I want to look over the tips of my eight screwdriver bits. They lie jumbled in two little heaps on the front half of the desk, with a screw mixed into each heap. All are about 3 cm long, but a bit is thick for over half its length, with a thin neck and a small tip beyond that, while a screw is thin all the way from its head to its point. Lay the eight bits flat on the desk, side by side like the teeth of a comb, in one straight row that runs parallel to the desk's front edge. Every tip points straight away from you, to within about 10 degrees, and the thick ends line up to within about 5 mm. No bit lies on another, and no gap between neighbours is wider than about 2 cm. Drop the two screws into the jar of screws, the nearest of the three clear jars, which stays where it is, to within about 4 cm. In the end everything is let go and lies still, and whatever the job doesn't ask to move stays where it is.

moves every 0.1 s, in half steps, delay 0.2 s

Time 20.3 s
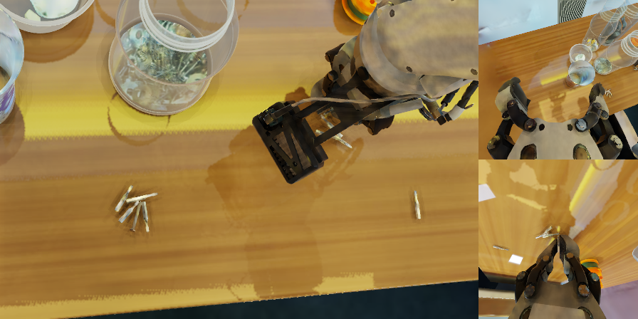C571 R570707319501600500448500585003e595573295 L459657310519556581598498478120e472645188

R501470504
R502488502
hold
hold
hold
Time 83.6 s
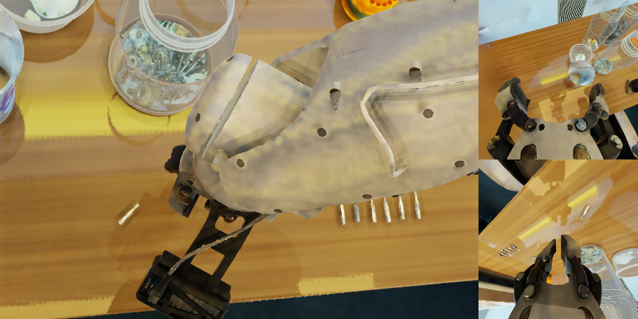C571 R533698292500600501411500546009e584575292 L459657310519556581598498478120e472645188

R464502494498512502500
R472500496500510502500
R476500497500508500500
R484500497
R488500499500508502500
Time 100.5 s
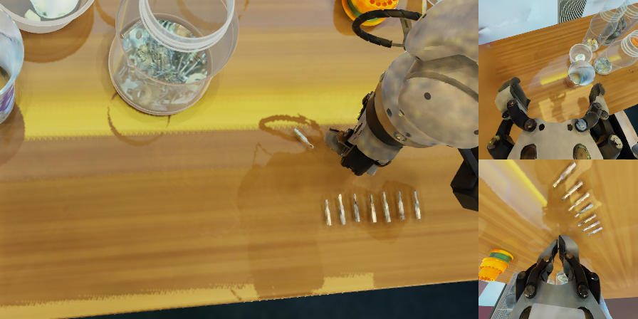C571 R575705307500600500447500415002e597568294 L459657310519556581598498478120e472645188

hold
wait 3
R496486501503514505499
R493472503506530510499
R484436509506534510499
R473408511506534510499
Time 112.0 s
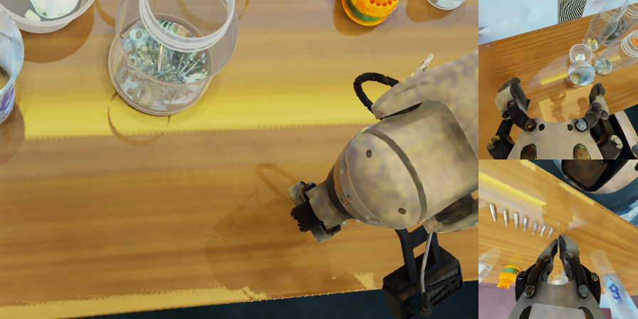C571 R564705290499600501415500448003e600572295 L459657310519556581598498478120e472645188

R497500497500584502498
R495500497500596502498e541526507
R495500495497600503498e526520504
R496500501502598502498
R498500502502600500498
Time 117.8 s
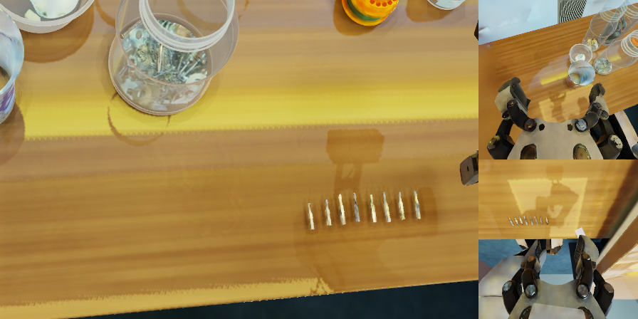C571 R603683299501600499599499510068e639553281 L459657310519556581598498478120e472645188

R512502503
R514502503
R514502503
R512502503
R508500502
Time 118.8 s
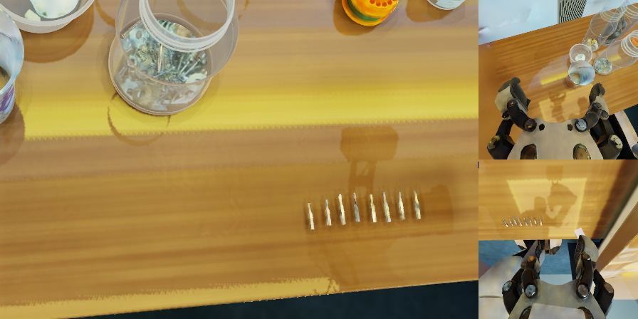C571 R607683300501600499599499510068e641552280 L459657310519556581598498478120e472645188

hold
hold
hold
hold
hold
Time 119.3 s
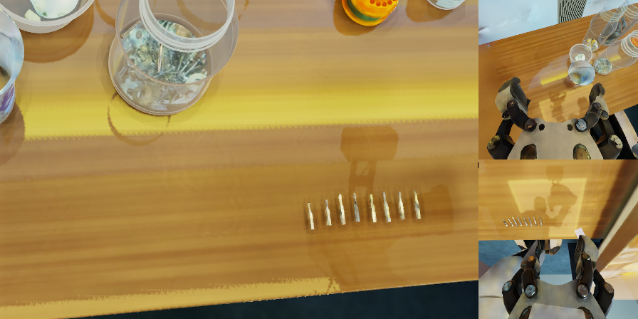C571 R607683300501600499600499510068e641553280 L459657310519556581598498478120e472645188

hold
hold
hold
hold
hold
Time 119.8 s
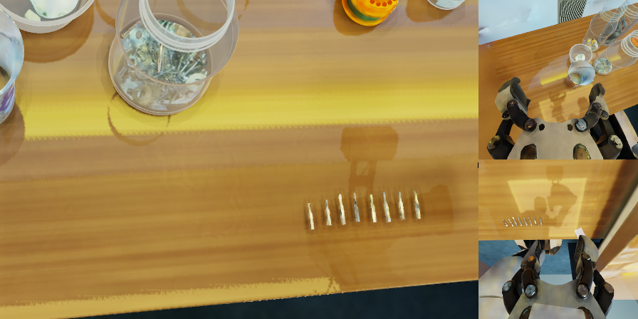C571 R607683300501600499600499510068e641553280 L459657310519556581598498478120e472645188

done
